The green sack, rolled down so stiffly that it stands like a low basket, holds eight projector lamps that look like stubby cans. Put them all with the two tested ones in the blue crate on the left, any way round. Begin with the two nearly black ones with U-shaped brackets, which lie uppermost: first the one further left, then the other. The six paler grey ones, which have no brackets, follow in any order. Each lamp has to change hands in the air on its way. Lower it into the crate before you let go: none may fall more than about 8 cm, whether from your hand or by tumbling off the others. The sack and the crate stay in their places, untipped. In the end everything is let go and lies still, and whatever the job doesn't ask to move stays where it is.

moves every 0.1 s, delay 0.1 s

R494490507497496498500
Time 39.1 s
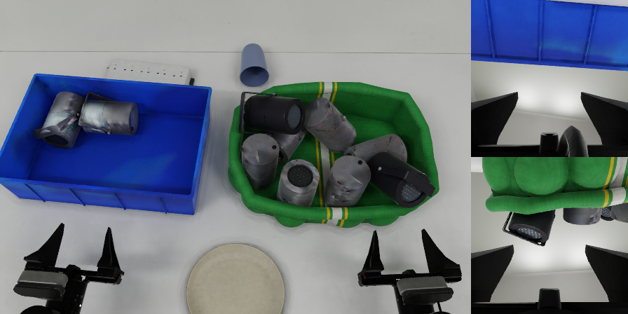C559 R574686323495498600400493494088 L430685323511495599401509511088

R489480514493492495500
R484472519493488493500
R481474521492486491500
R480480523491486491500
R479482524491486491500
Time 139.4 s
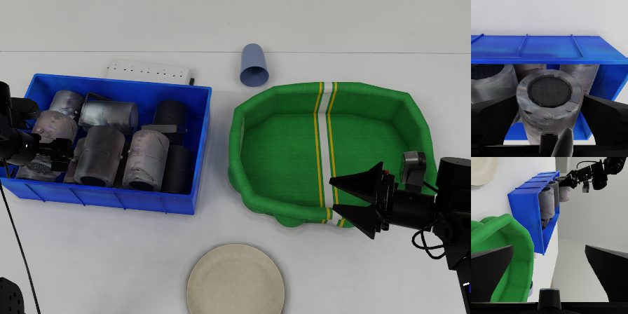C559 R537662327407521529481402510088 L405684354502595531400500509076

R501507497 L500507504
R501507497 L501507504
R501506497 L501507503
R501506497 L501506503
R501506497 L502505503503501499490
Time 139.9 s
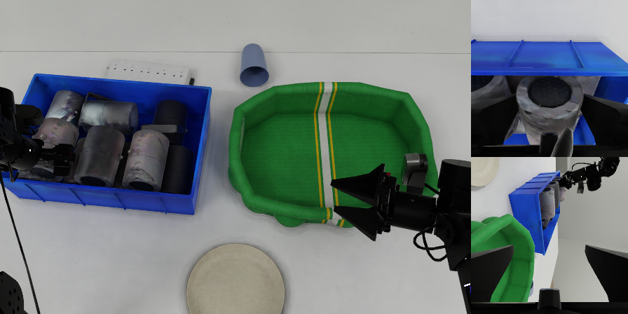C559 R538663327407522529481402511088 L404689355502596530400500509076

R501505498 L502504503503501499490
R501505498 L502503503503501499490
R501505498 L502500503503501499490
R501503498 L503498503502502499490
R500502499 L503496502
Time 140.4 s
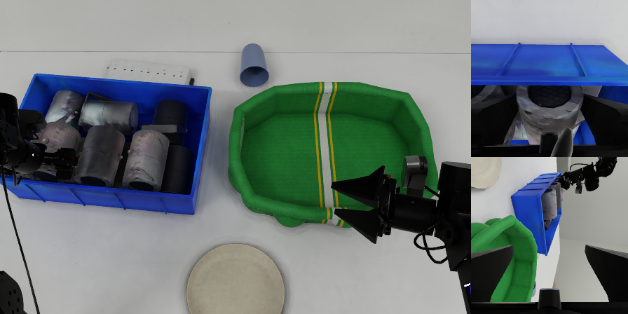C559 R538664326407522529481403512088 L403693355502595530400500509076

R500502499 L503495502
L503495502
L503496502
L504496502
L503497501
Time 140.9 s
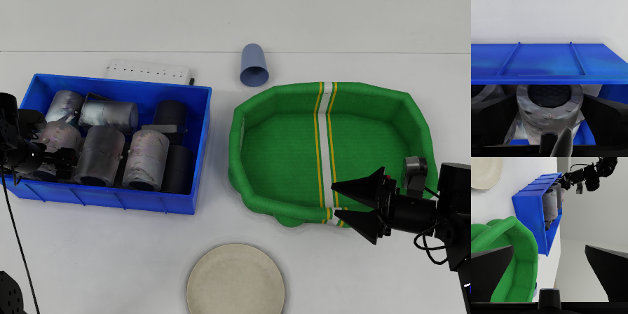C559 R538664326407522528481403512088 L404692355503595530400500510076

L502497501
L501499501
hold
hold
hold
L501500500501500500514
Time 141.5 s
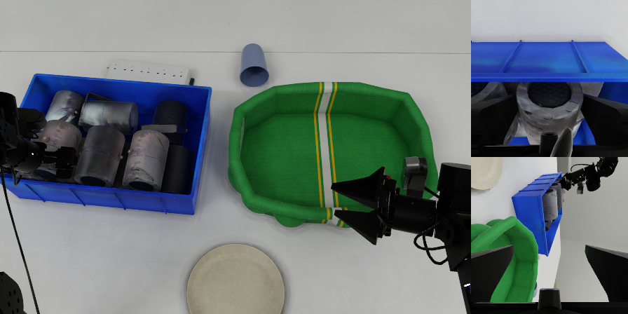C559 R538664326407522528481403512088 L404692355504595531401501510076

L500500500501500500513
L500500500500500500511
L500504497
L499492492
L498479487
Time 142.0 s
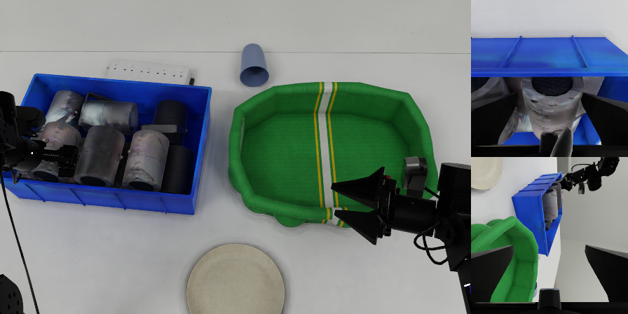C559 R538664326407522528481403512088 L404690356504594533401501510087

L498468485
L498465483
L497470476500498501500
L497476469502498501500
L496479465504497502500
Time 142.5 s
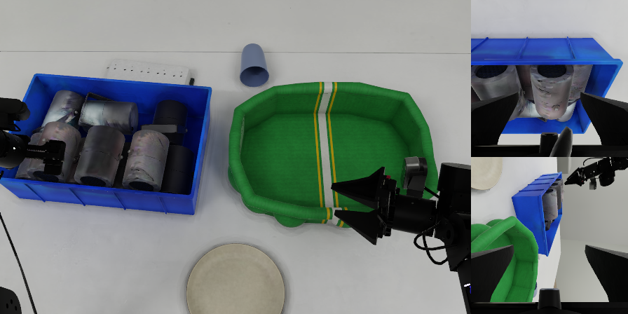C559 R538664326407522528481403512088 L403675348502594535400499509087

L496482465505497502500
L496483465505498502500
L496483466505498502500
L498490478502499501500
L498490478502498501500
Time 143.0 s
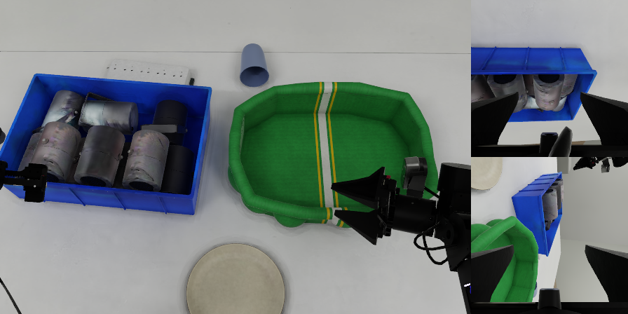C559 R538664326407522528481403512088 L402666333498590544400495505087

L497488473503498501500
L497486473504498502500
L499491481503499501500
L499497488
L500498490
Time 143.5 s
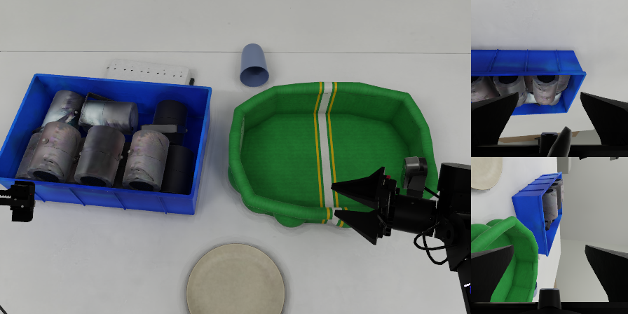C559 R538664326407522528481403512088 L401661324495587548400493503087

L500497490501500500500
L500496491
L499496491501499501500
L499497491
L499498493
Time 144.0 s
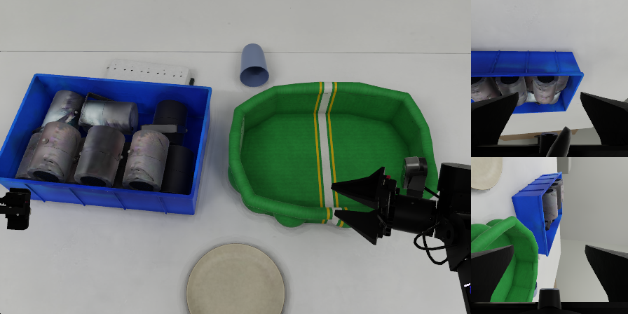C559 R538664326407522528481403512088 L401659321495587550400493502087

L500499496
hold
hold
hold
hold
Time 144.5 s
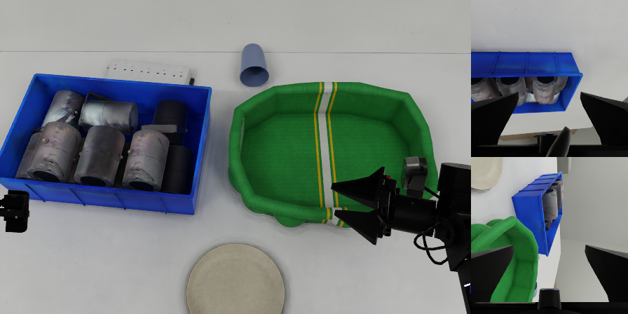C559 R538664326407522528481403512088 L401659320494587549400492502087

hold
hold
hold
hold
hold
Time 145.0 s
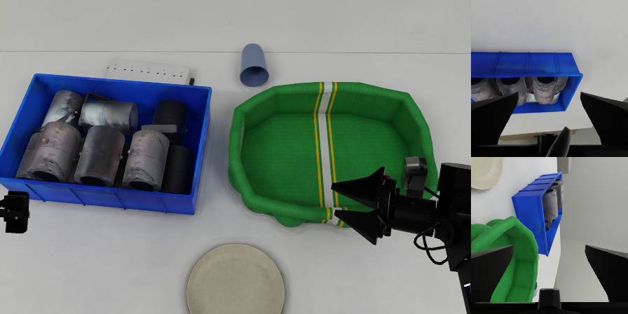C559 R538664326407522528481403512088 L401659320494587549400492502087

hold
hold
hold
hold
hold
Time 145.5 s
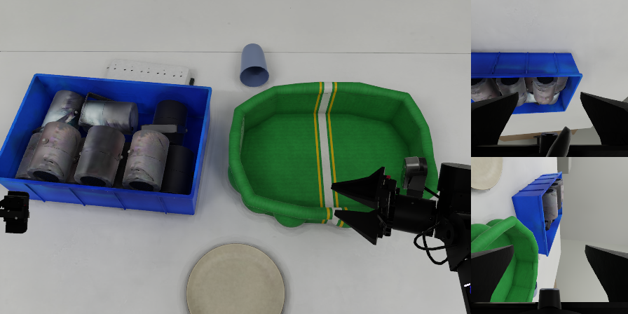C559 R538664326407522528481403512088 L401659320494587549400492502087

done
